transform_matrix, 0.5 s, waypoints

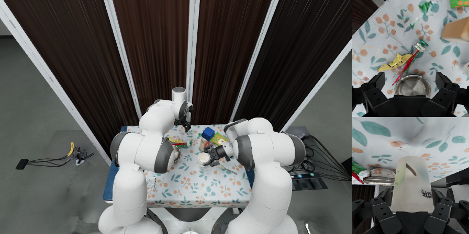R 422 -93 103, -18 87 -46, -98 -20 0, 67. L 604 48 200, -4 -5 -100, -66 -75 7, 85. Camera -100 64 1124, 66 2 -75, 2 -100 -1
right matrix: 0.098 -0.979 -0.178 0.422 -0.454 -0.203 0.868 -0.093 -0.886 -0.004 -0.464 0.103; gripper: 0.067
left matrix: 0.754 -0.655 -0.042 0.604 -0.657 -0.752 -0.054 0.048 0.004 0.068 -0.998 0.200; gripper: 0.085

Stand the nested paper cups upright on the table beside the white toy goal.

right matrix: 0.099 -0.979 -0.179 0.422 -0.459 -0.204 0.865 -0.092 -0.883 -0.004 -0.470 0.101
left matrix: 0.743 -0.670 -0.006 0.612 -0.670 -0.743 0.000 0.037 -0.004 0.004 -1.000 0.204
